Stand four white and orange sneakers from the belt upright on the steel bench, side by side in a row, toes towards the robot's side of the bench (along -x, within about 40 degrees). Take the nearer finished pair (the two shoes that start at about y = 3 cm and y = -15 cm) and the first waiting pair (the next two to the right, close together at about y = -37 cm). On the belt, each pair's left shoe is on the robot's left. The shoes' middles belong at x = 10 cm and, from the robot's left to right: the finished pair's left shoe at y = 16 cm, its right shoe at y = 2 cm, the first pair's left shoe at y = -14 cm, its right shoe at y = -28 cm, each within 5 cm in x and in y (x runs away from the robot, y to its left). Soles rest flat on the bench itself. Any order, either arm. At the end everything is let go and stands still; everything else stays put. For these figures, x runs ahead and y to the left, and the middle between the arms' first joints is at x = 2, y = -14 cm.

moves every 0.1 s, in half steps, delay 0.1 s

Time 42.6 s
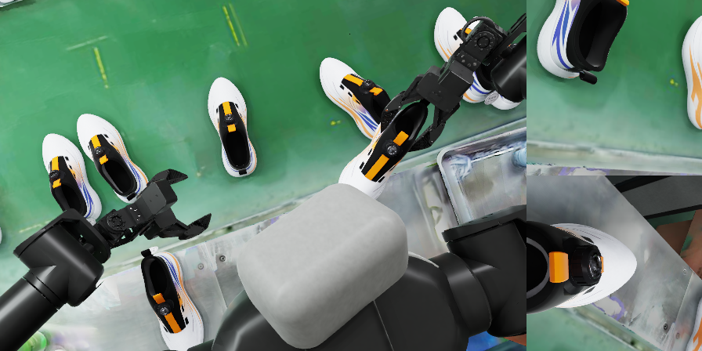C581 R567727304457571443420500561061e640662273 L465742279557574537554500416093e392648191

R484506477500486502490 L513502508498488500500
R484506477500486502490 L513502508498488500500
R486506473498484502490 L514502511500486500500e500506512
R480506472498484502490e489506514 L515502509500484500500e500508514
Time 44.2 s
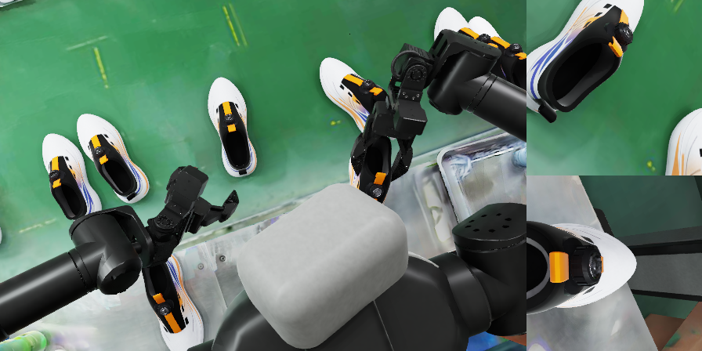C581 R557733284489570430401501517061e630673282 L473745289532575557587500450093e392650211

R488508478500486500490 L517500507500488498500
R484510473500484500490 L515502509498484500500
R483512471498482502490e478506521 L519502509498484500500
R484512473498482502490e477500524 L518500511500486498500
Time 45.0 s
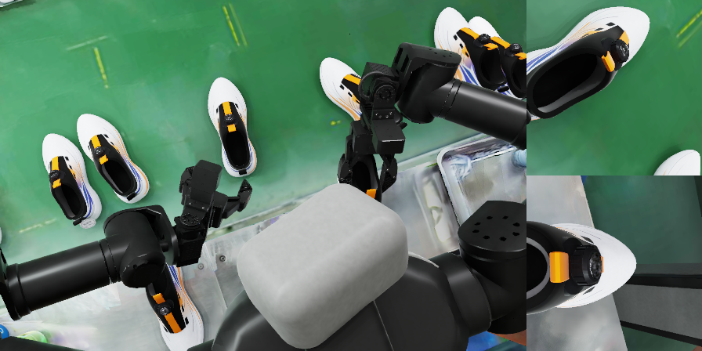C581 R553737277503570429400501496061e623676288 L476746293520575563595500469093e395656221

R486514473498482500490e473502526 L514502513498482500500
R491510482498486500490 L513502508500488500500
R489510482498488500490 L515502507500490498500e512526514
R489516480500486500490 L508502510500484500500e513530517
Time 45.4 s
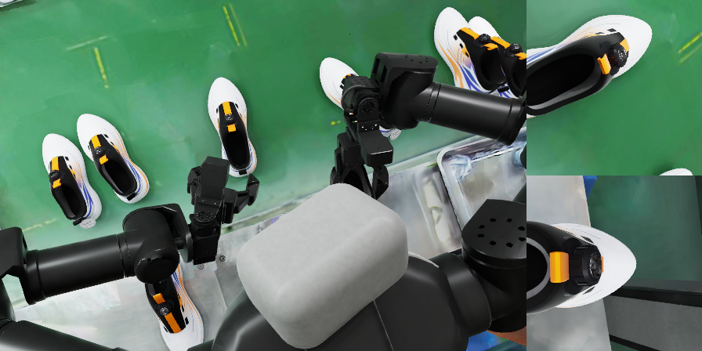C581 R550740272512570430401501483061e618677292 L478747295512576564598500482093e398661228

R486518475498486500490e472498523 L514502513500482498500
R488516474498486500490e471492527 L516502511498482498500
R495510485500490498490 L511502506498488498500
R493514484498492500490 L511500508500490498500
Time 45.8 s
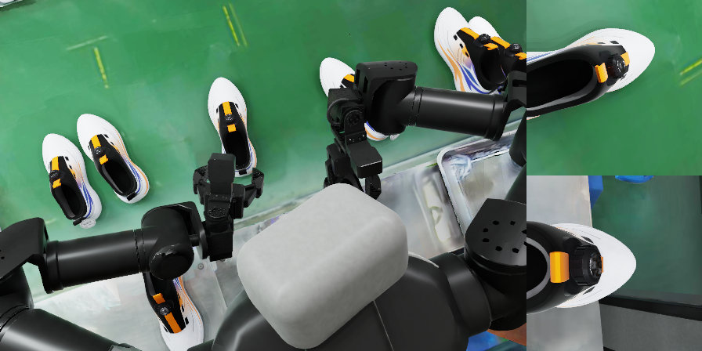C581 R548743269519570431403501474061e613678295 L480748297504576565600500494093e401666232

R489518480498492500490 L507502509500484500500
R490522478498492500490e477494518 L513502508500484500500
R492520478498494500490e476486522 L513502508498484498500
R496514489 L511502506498488498500
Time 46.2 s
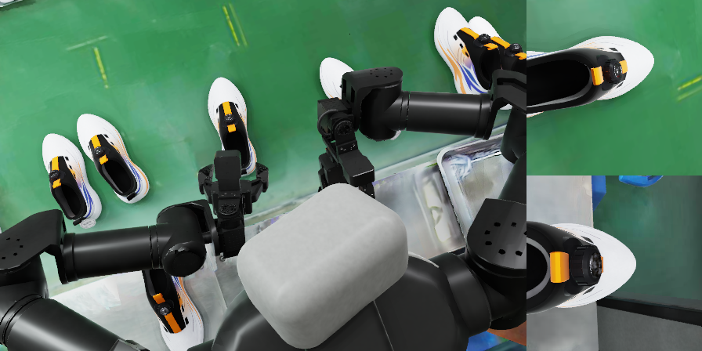C581 R546746265522570432405500470061e610678297 L481748298497576565600500504093e404670236

R496516489 L509500508500492500500
R494518487 L507500505500492500500
R495518485e483488515 L505500505500490498500
R496516485e482482519 L505500505500492498500
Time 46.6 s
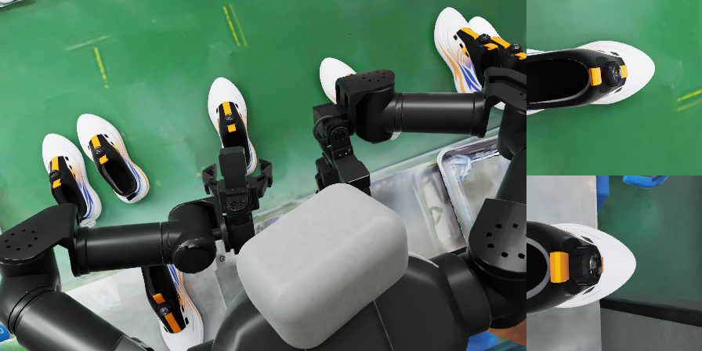C581 R545749263523570433405501468061e607678299 L482749300492576564599500513093e408674239

R499514494 L505500505500494500500
R497512491 L505500505500494500500
R495512491 L505500505500494498500
R498512489e486492512 L504500503500494498500
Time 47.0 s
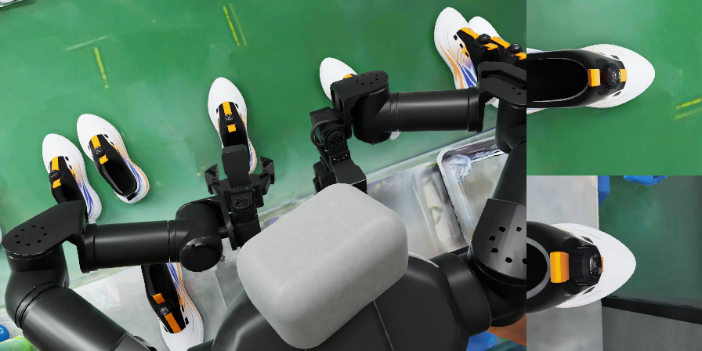C581 R545752262523570433405501468061e605676301 L483749300489576564599500517093e410675240

R497508491e485488514 L504500503
R501506496 L504500503500498500500
R497508493 L501498504500496500500
R497510491 L503498505
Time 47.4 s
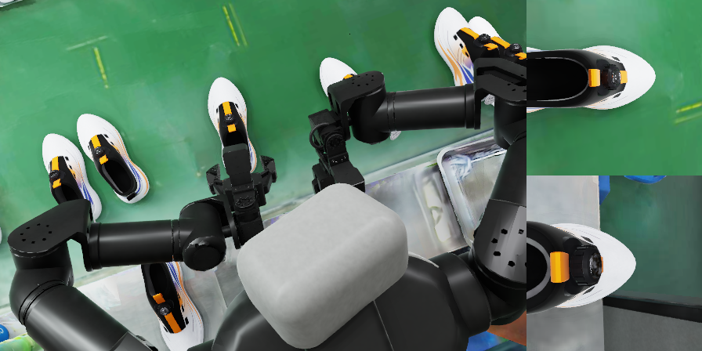C581 R544753262523570433405501468061e604675303 L483749301487576563598499520093e411677241

R497510491 L504500503500496500500
R499510492e486494510 L502500502
R497510491e486492510 L506500503500498498500e506496513
R499510496 L503498505500496498500e506494513
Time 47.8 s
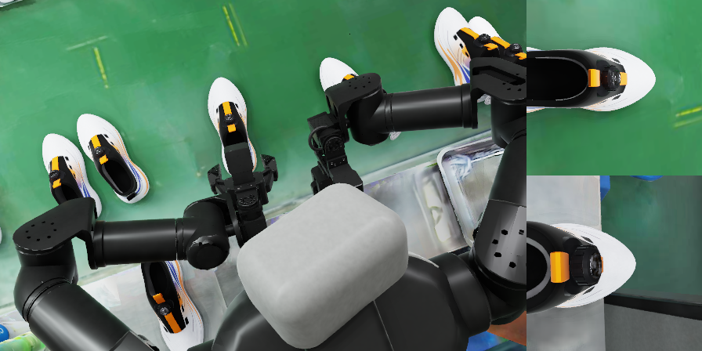C581 R544755261523570433405501469061e603675303 L484749301486576563597500522093e412678242

R499510494
R499510492 L502500502500498500500
R499508492
R499506494
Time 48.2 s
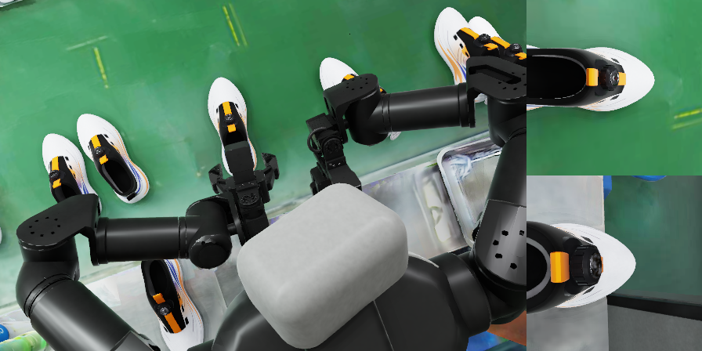C581 R544757260523570433405501468061e601675304 L484749302485576563597499525093e413677244

R499502494
R499502494
R499502494
R499502494
R499502494
R499502494
R499502494
R501502496
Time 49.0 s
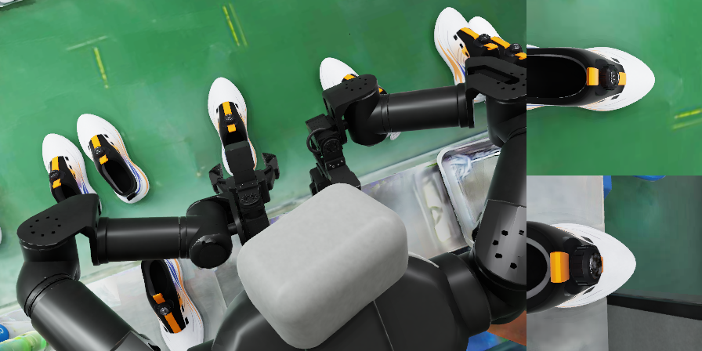C581 R543757260523570433405501468061e601675304 L484749301485577563597499525093e414677244

hold
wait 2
R500500498500498500533 L497508508504500503500
R500500498500498500533 L493518515506500503500
R500500500500500500528 L493524515506500503500
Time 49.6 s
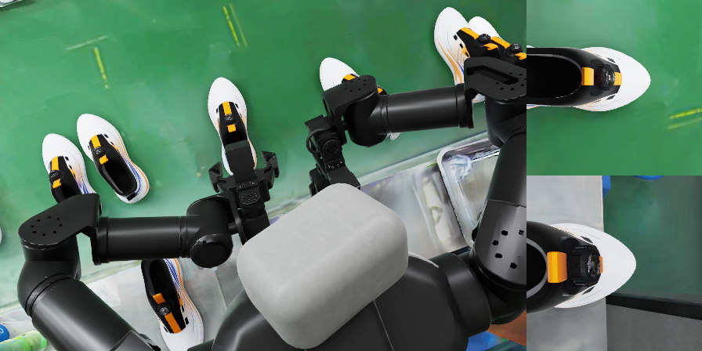C581 R543758259524570432405501468072e601675304 L484750303484575564597499525093e414678244

R499498504500500500513 L493524515506500501500
R501498504 L495524515504502501500
R501500506 L493526515504502503500
R501500506e495488507 L493524515
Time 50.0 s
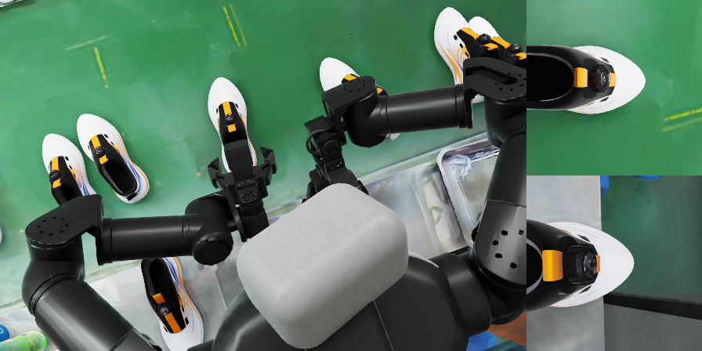C581 R543757259524569432405501468093e601675304 L482754307484572567597499525093e415680244

R501498506e494488509 L494526513504502501500
R501498508 L496516510
R499498506 L497518508
R499496506 L497520516
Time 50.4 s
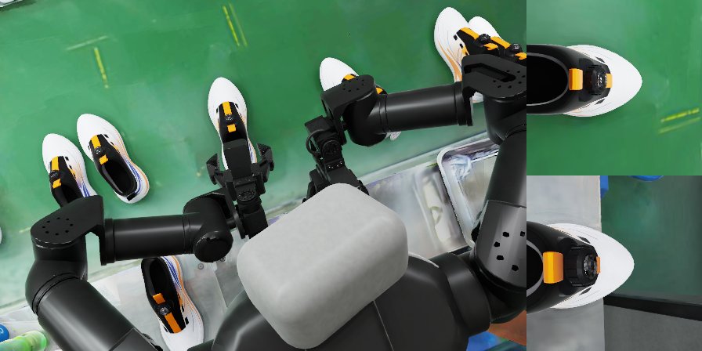C581 R544758259524569432405501468093e600674305 L481758309483571569597499524093e416681243

R499496508 L495524517
R499496508 L495522517
R499496508 L497518516
R498494510 L497518518
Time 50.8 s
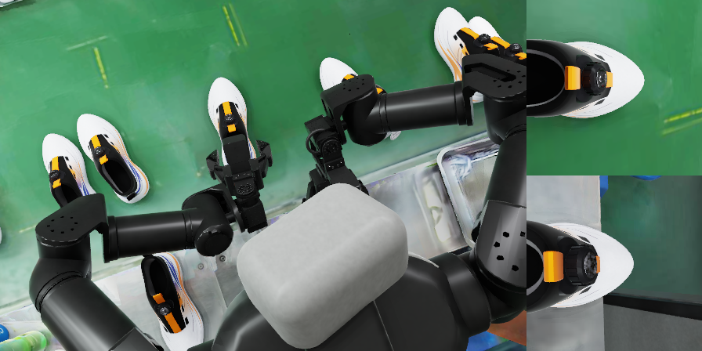C581 R543757259524569432405501468093e600674305 L480762313484571569597499524093e417682244

R498492512 L497522520
R498490512 L495522519
R496492511 L498514512
R496488513e496484510 L498514512
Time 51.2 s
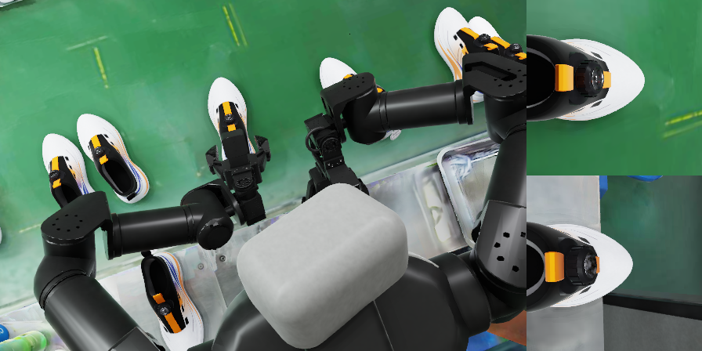C581 R543756260524569432405501468093e600673305 L479766317484571569597499524093e419683245

R495484517e496480510 L499520516
R497488516 L498514512
R497486516 L499510508500500500460
R497480520 L499510508500500500460
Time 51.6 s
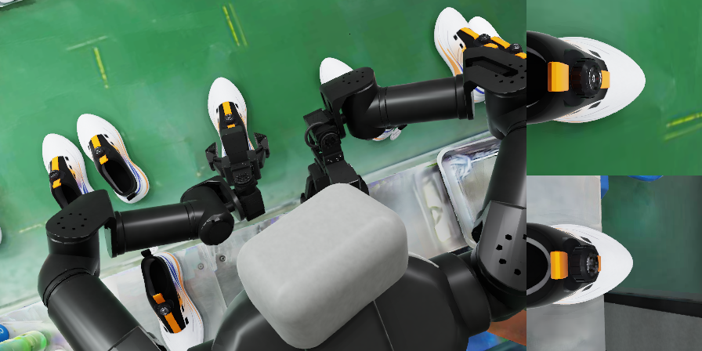C581 R542754262523569432405501468093e599671306 L479769319483571569597499524093e420684245

R494476523 L499506504500500500460
R494476525 L502502502500502500460
R495484519 L502502500500502500460
R494482521 L502494500500502500460
